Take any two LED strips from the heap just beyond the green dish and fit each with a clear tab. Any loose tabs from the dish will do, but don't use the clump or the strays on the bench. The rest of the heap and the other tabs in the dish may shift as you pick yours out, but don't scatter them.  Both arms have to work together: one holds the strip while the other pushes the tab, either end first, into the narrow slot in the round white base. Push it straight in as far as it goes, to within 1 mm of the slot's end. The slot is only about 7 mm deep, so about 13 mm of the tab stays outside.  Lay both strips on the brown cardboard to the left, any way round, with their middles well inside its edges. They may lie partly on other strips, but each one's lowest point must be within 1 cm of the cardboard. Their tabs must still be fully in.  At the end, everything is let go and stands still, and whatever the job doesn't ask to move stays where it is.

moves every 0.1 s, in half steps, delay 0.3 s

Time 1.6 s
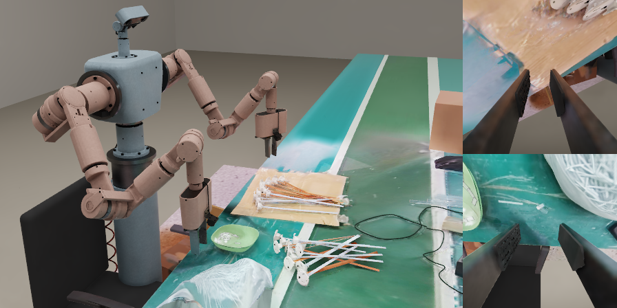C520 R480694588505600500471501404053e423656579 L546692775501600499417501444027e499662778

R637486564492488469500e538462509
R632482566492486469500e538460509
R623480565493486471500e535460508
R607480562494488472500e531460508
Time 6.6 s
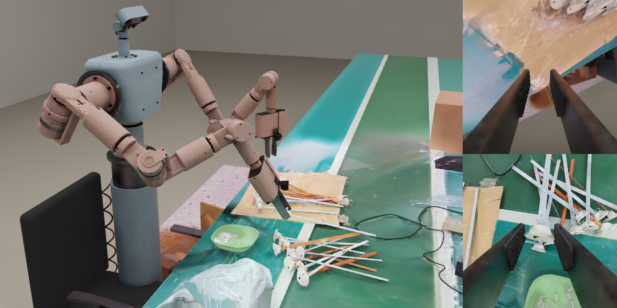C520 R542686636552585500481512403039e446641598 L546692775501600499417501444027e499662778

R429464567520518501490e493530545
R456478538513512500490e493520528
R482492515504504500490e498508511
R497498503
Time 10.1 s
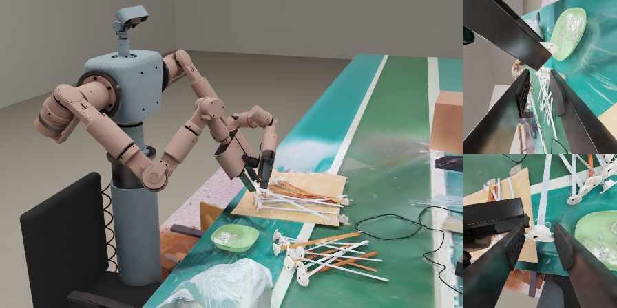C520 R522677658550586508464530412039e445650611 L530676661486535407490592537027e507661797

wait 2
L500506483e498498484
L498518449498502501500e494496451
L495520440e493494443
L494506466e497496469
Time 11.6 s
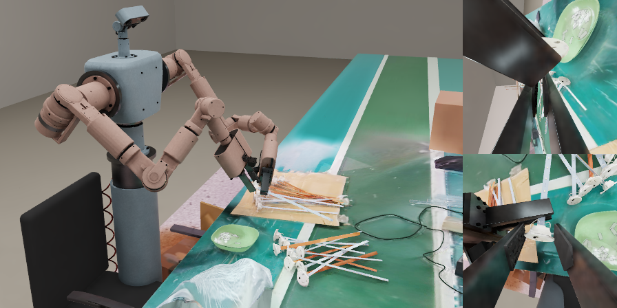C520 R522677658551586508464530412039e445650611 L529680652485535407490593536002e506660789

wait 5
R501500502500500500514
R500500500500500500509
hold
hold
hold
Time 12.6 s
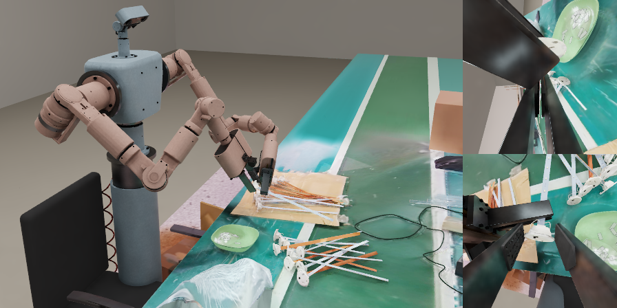C520 R522677658551586508464530412051e445650611 L529680652485535407490593536002e506660789

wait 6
R484482504e502496499
R452452508e509486501
R446448505e511486500
R474472504e506492500
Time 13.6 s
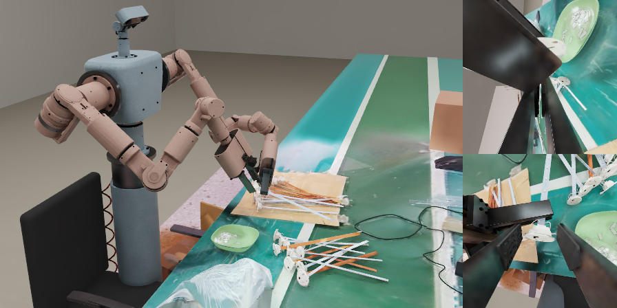C520 R521676658550586508463530412048e445649611 L529680652485535407490593536002e506660789

R494492502
hold
hold
hold
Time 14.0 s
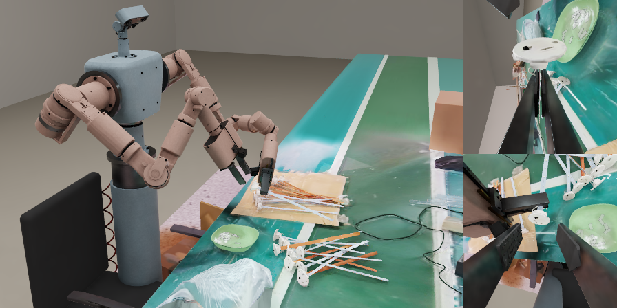C520 R514669659550586508463530412048e446647611 L529680652485535407490593536002e506660789

R500506500498494501500e500498494
R499526503489480506500e503488484
R496552500480466514500e508476471
R491574488474456522500e511462460
R486590469472452528500e511452449
R485594444475456531500e508446441
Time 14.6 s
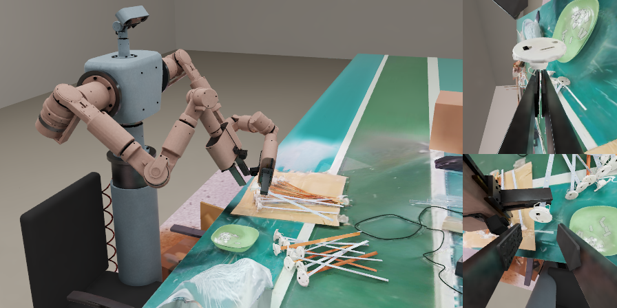C520 R513673660547588509473524407048e447645608 L529680652485535407490593536002e506660789

R487590419480462531500e505442440
R492580398483470528500e501440440
R496564388488480524500e499442445
R500546393492488518500e496448455
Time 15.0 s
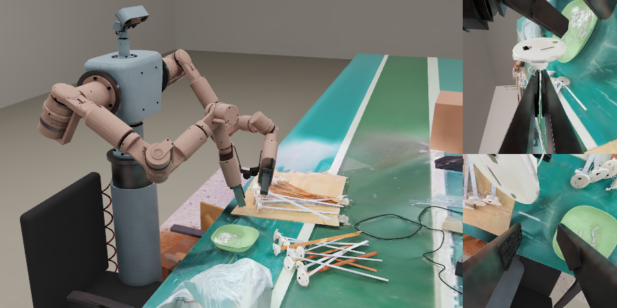C520 R510694650522598504509502400048e448635597 L529680652485535407490593536002e506660789

R505528411496494512500e496460465
R504512443498498507500e497476480
R502504476e499490492
R500500494
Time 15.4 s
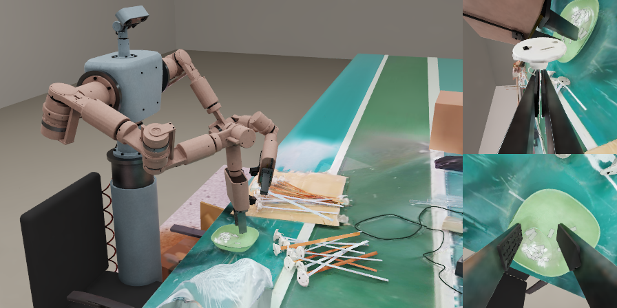C520 R509705630508600499521498402048e448625588 L529680652485535407490593536002e506660789

hold
hold
hold
R500500500496456500466
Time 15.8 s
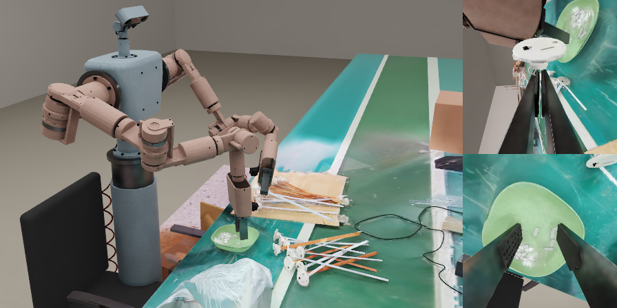C520 R510705626507600499521498402048e448623586 L529680652485535407490593536002e506660789

R500500500494410500466
R502500499494400500486
R502500499494400500500
R500500500492400501500
R500498500492400501500
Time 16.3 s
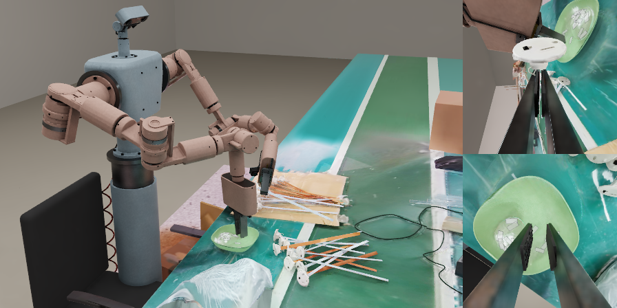C520 R510705626507600499569495428016e448621586 L529680652485535407490593536002e506660789

R500498500492400501500
R502500499494400500500
R502500499494400500500
R499500498492402501500
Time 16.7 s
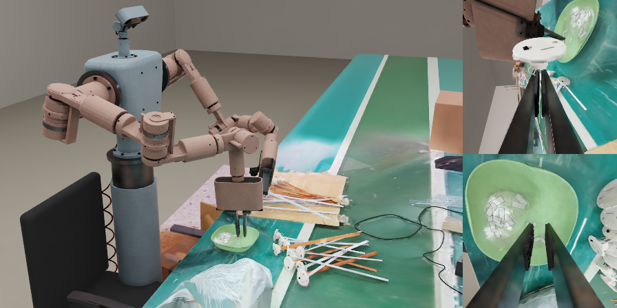C520 R510705626507600499599493490014e448619585 L529680652485535407490593536002e506660789

R500498500492400501500
R500498500494400502500
R500500500494400502500
R502500499492400501500
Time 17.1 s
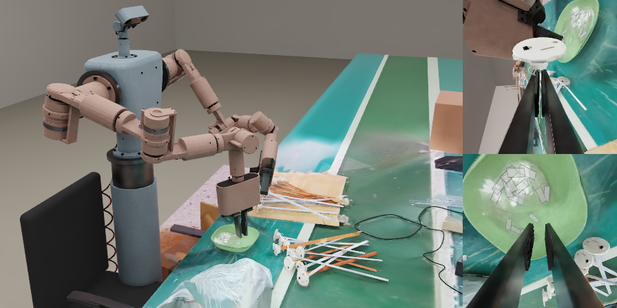C520 R510705626507600498569496572014e449616585 L529680652485535407490593536002e506660789

R502500499496446500500
R500498500500492500500
hold
hold
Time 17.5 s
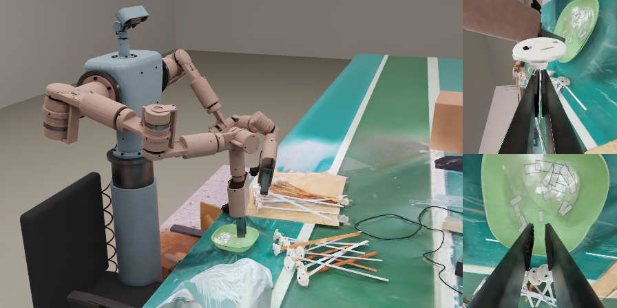C520 R510705627507600499513501599014e449615585 L529680652485535407490593536002e506660789

hold
R501516502e499508503
R502544499e498526507
R500550500500502500500e499528509
R496530501e500516504
R498508501
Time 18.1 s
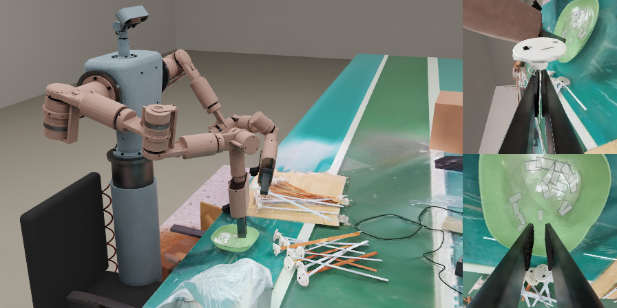C520 R510708626507600499513500599014e449615586 L529680652485535407490593536002e506660789

hold
hold
hold
R500504500e501502504
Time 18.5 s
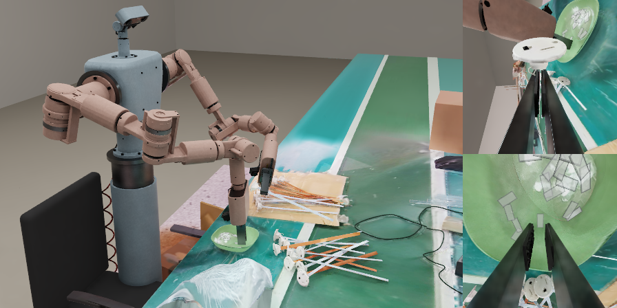C520 R510712627507600499514500599014e449618586 L529680652485535407490593536002e506660789

R503514501e502508506
R501516504e503508507
R499508503e501504504
R501504502
R501504502
R501504502
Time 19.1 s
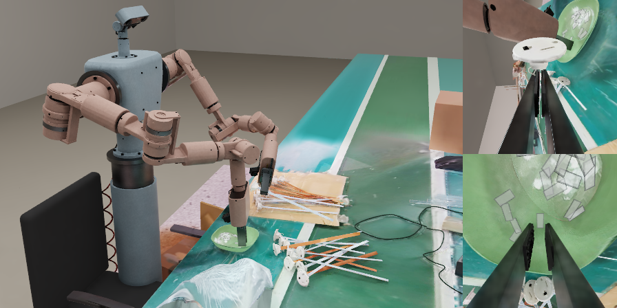C520 R510713627507600499514500599014e449619587 L529680652485535407490593536002e506660789

R501504502
R500504500
R498504501
R501504502
R501504502
hold
R501504502
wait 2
R501504502
R501504502500500500485
R500504500500500500485
R498504501500500500493
R498500501500500500493
R498502501500500500493
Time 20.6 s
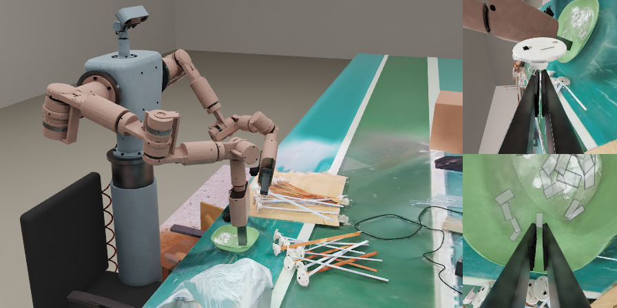C520 R510713627507600499514500599007e449617587 L529680652485535407490593536002e506660789

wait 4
R503454501e502474495
R504364499e505426485
R504342499e504414482
R503416497e500452489
R504478499
R500498500
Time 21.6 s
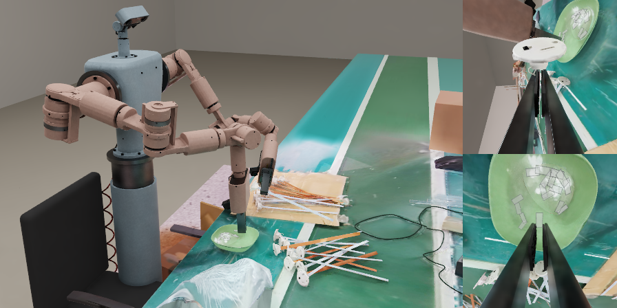C520 R510698627506600499514500599007e450612586 L529680652485535407490593536002e506660789

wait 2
R500500500504540500493
R500500500506580500493
R500500500506588500493
R500500500506586500493
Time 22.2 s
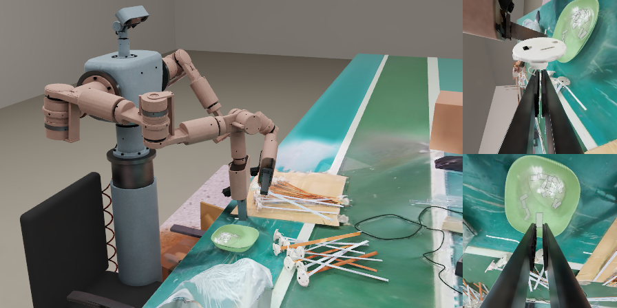C520 R511691627507600499528499596007e450607585 L529680652485535407490593536002e506660789

R500500500506586500493
R500500500506588498493
R498502501506586498493
R498502501506586500493
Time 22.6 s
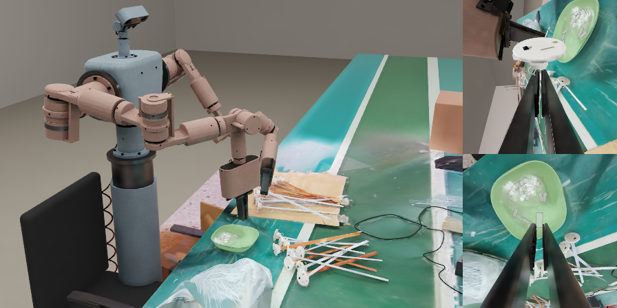C520 R511691627507600500583495556007e450608585 L529680652485535407490593536002e506660789

R500500500503546501493
R500500500500506500493
hold
hold
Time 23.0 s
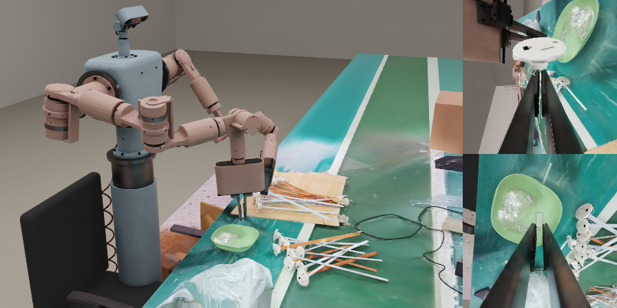C520 R510691627507600499600493503007e449609584 L529680652485535407490593536002e506660789

R496504506503504501493e500504500
R486514526513510506493e497514497
R474524555527520509493e490528491
R462528581540530515493e484542487
R453526597547538523493e479554484
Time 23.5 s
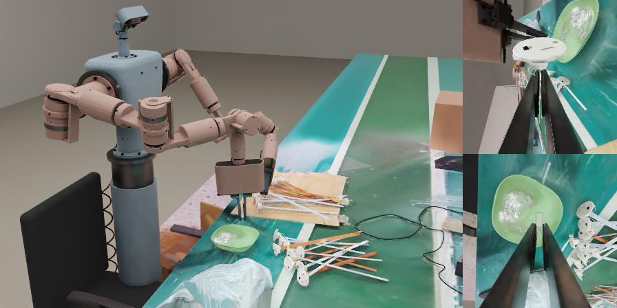C520 R510691628506600501600494502007e449610584 L529680652485535407490593536002e506660789

R452518610554548529493e475564484
R456502615560554535493e465570481
R462484610563560543493e459574481
R477468598563566549493e452576482
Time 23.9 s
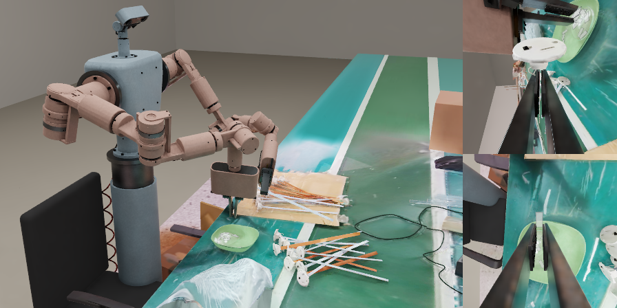C520 R501696650496593536595514472007e445621581 L529680652485535407490593536002e506660789

R492454580565566554493e449576483
R508444557565566559493e443574485
R524442529562564562493e441568486
R533446503559558561493e442560488
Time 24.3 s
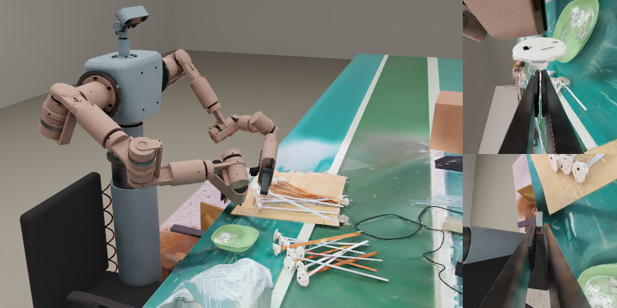C520 R496691669495569573567556452007e438634578 L529680652485535407490593536002e506660789

R542454480557554562493e441556490
R544466464549548556493e446546493
R541476455544540548493e450538493
R534488453536532540493e460530496
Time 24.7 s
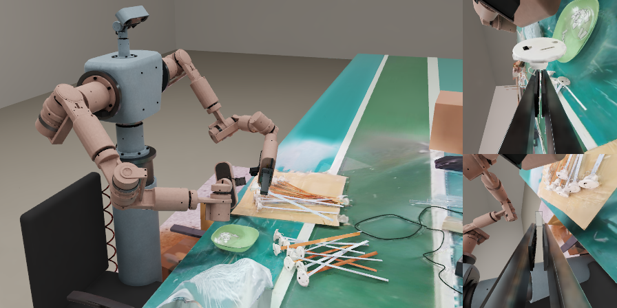C520 R503677674514526595504596473007e425648575 L529680652485535407490593536002e506660789

R525494463526522531493e471522498
R512498476515512516493e482512498
R505500490506504504493e493504498
hold
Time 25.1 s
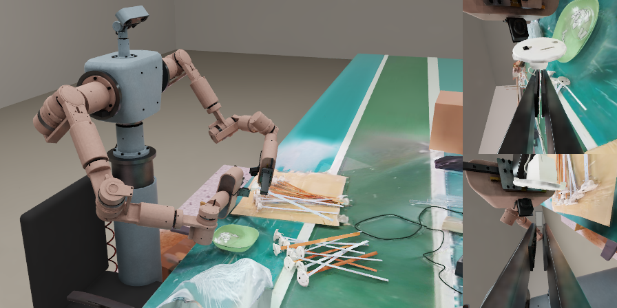C520 R510673666531509595473596500007e417655574 L529680652485535407490593536002e506660789

hold
hold
hold
R501500504e503500501
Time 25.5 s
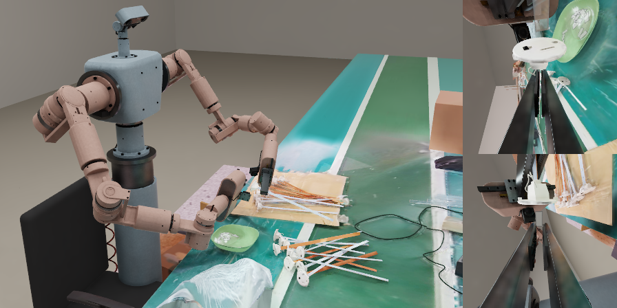C520 R511673664535506594468595506007e415656574 L529680652485535407490593536002e506660789

R507504508e507500506
R509506507e509500507
R504502505e505500502
hold
hold
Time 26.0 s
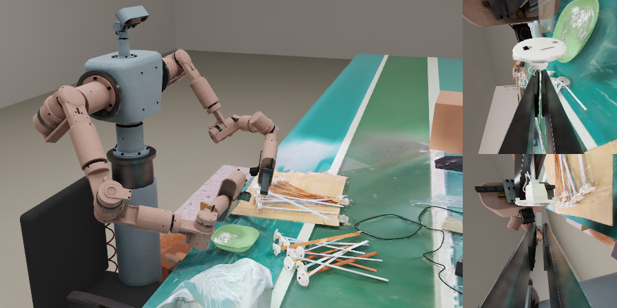C520 R512674665535506594468595506007e416656575 L529680652485535407490593536002e506660789

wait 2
R504500499e502498499
R507502495e506496500
R509502495e506496500
R504500499e502498499
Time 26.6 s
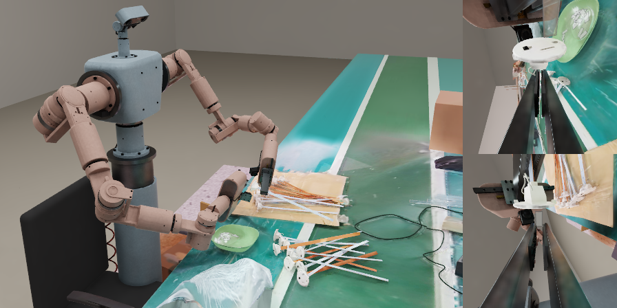C520 R513674665535506594468595506007e417656575 L529680652485535407490593536002e506660789

hold
hold
hold
hold
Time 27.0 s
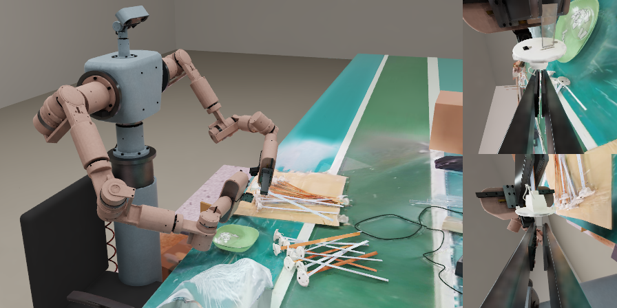C520 R514675664535506594468595506007e418655576 L529680652485535407490593536002e506660789

R504500499e502498499
R507502495e507496502
R507502495e507496502
R506502498e503498501
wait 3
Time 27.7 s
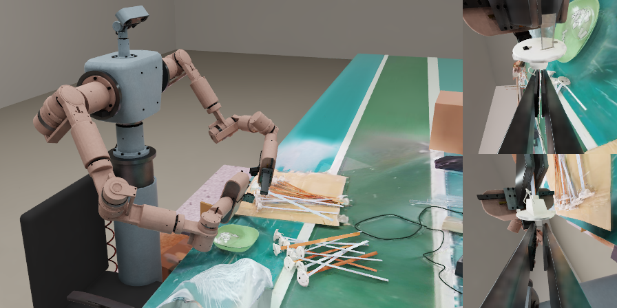C520 R515675663535506594468595506007e419655576 L529680652485535407490593536002e506660789

hold
R506502498e504498500
R516502492e514496508
R520502490e517496511
R511502496e508498505
R506500498
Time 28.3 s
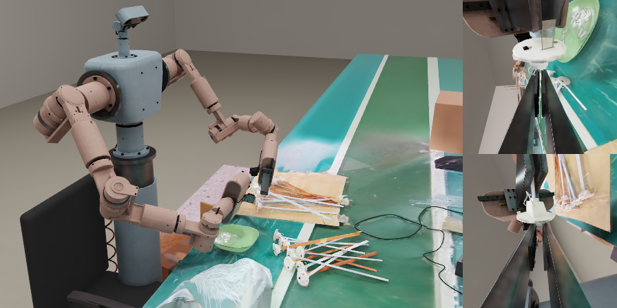C520 R516675663534506594468595506007e420654577 L530680652486535407490593536002e506660789

hold
hold
hold
R502502499498502501540
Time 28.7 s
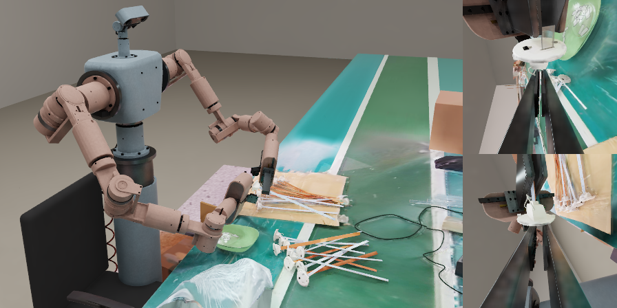C520 R517675663533505594468595506007e422654578 L531679652486535407490593536002e507660789

R502500499498502501540
R499502498500500500526
R498500501500500500506
hold
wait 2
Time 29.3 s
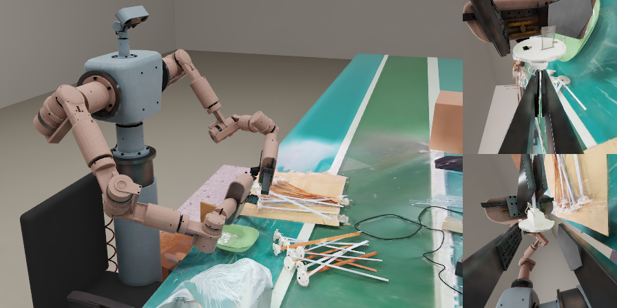C520 R518675662535506593468595506051e422654577 L530679652486535407490593536002e507660789

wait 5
R490498495e491502493
R469492490e467502474
R462492489e463502469
R478498491e478500482
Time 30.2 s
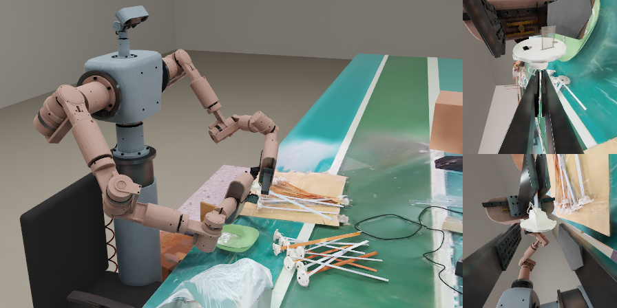C520 R517674662535506594468595506051e420654576 L530679652486535407490593536002e507660789

R495502498
hold
hold
hold
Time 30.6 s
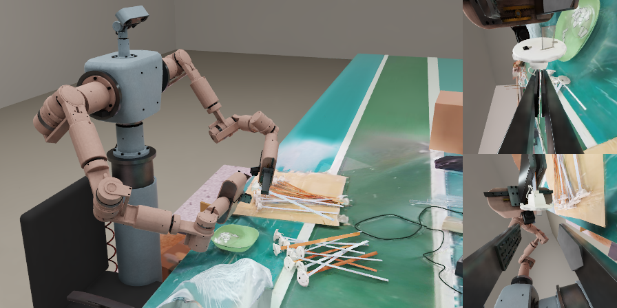C520 R512674660535507593468595505051e416654573 L530679652486535407490593536002e507660790

L507506512502500495499e504500509
L523520551510504486499e513494534
L549536601520508473499e525486567
L571550649529510463499e534476596
L587552692537512456499e535464621
L595548729544514452499e532450637
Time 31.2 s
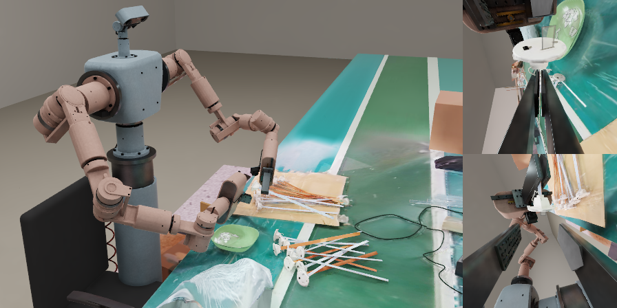C520 R512674660535507593468595505051e416654573 L533684662486542411501590543002e509658798

L596536755550514451499e525436647
L592522767553512454499e514426644
L580504765555512458499e504420635
L562486746552510463499e495418617
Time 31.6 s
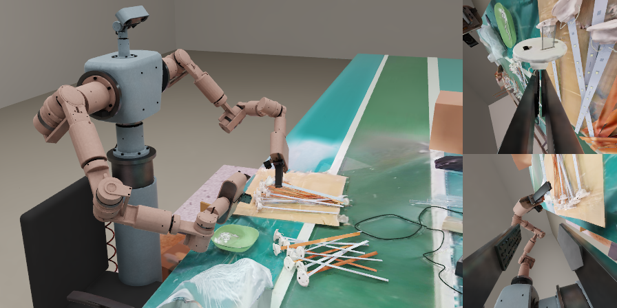C520 R512674660535507593468595505051e416654573 L550694707496571429535567565002e515649822

L547474711545508472499e487426597
L533474663535506480499e488442571
L518480598521502488499e490464542
L507490540509500495499e496484517
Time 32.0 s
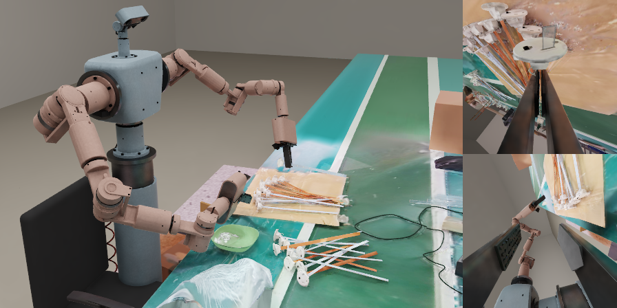C520 R512674660535507593468595505051e416654573 L563692757512590459555528579002e515635845

L502498510
hold
hold
hold
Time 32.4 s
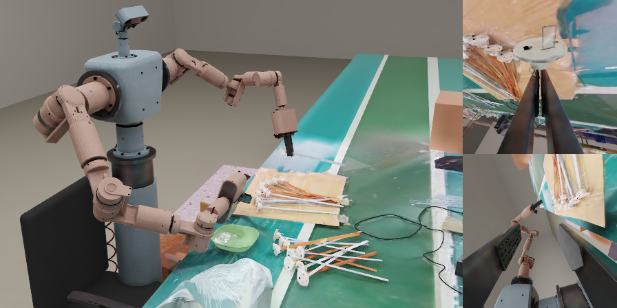C520 R512674660535507593468595505051e416654573 L566690769517593467557518580002e513630852

L503542497501500502499e497518493
L500622496503500507499e489554481
L490644497504500509499e484562480
L487578500502500506499e490534491
L494520500
hold
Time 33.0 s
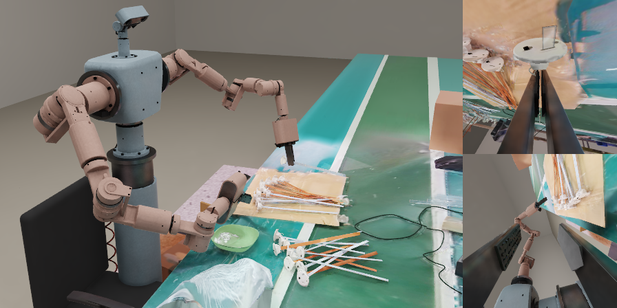C520 R512674660535507593468595505051e416654573 L566708769514594469557518580002e512635851

hold
hold
L500500500500500500520
L500500500500500500520
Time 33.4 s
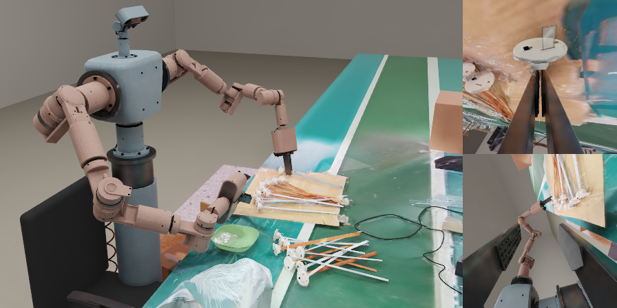C520 R512674660535507593468595505051e416654573 L565711768513594469557518580002e511638850

L500500500500500500509
hold
hold
hold
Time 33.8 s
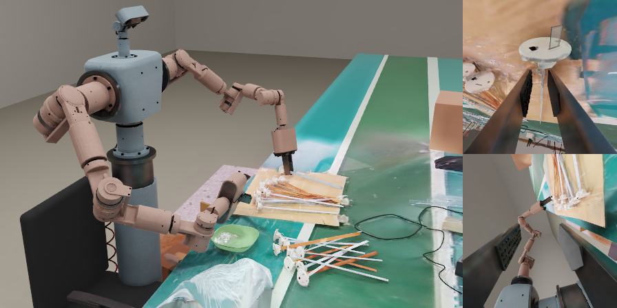C520 R512674660535507593468595505051e416654573 L565711768513594469557518580021e511638850

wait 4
L511454494e514480492
L523368483e538442481
L525346480e542432480
L515412488e520462490
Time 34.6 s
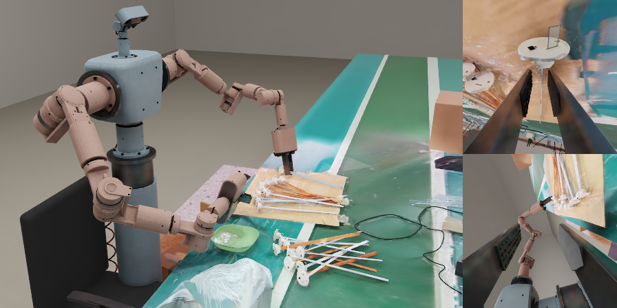C520 R512674660535507593468595505051e416654573 L566708769513594470557518580021e513636849

L505478496
hold
hold
hold
